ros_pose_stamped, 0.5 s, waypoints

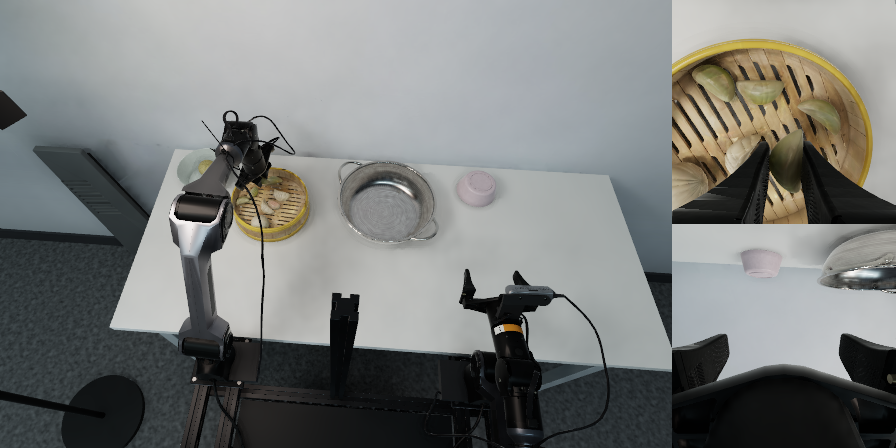R 186 -297 187, 97 1 -25, -3 100 -4, 99. L 463 279 109, 18 -1 -98, 87 -46 16, 20. Camera -188 26 981, 52 3 -86, 8 -100 1
right_pose: {position: {x: 0.1861, y: -0.2966, z: 0.1870}, orientation: {x: -0.024, y: 0.791, z: -0.009, w: 0.611}}
right_gripper: {position: 0.0992}
left_pose: {position: {x: 0.4633, y: 0.2789, z: 0.1086}, orientation: {x: 0.852, y: 0.515, z: 0.073, w: 0.051}}
left_gripper: {position: 0.0199}

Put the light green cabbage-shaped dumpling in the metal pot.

right_pose: {position: {x: 0.1861, y: -0.2966, z: 0.1871}, orientation: {x: -0.024, y: 0.791, z: -0.010, w: 0.612}}
left_pose: {position: {x: 0.4290, y: 0.1268, z: 0.1227}, orientation: {x: 0.954, y: 0.274, z: 0.099, w: 0.075}}
left_gripper: {position: 0.0082}
